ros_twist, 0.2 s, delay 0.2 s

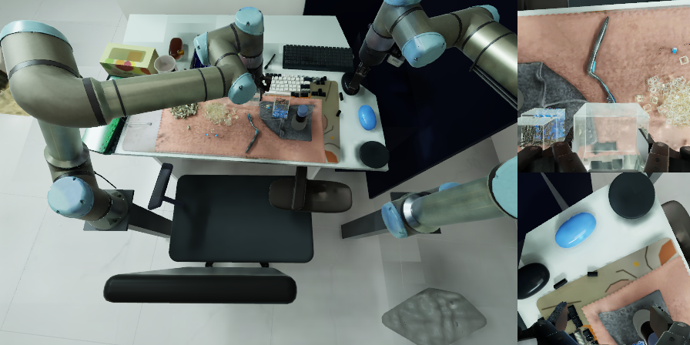R 409 -320 244, 0 1 -100, -86 51 0, 87. L 420 41 157, 0 0 -100, 13 99 0, 64. Camera -176 15 957, 33 0 -94, 1 -100 0

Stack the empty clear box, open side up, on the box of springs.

right_twist: {linear: {x: 0.000, y: 0.000, z: 0.000}, angular: {x: 0.00, y: 0.00, z: 0.00}}
right_gripper: {position: 0.088}
left_twist: {linear: {x: 0.021, y: -0.162, z: -0.006}, angular: {x: 0.00, y: 0.00, z: 0.00}}
left_gripper: {position: 0.024}
